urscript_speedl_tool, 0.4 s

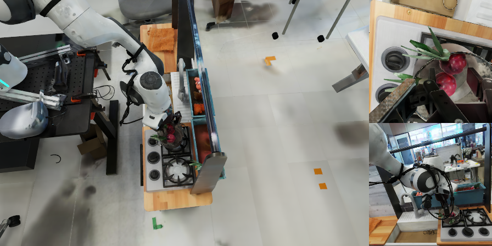R -65 898 418, 10 99 -2, 94 -9 32, 48. Camera 1100, 1 90 45, 100 -1 0

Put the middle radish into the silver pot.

speedl(in_tool([0.002, -0.018, -0.179, 0.01, 0.01, -0.01]), a=5)
rq_move(97)
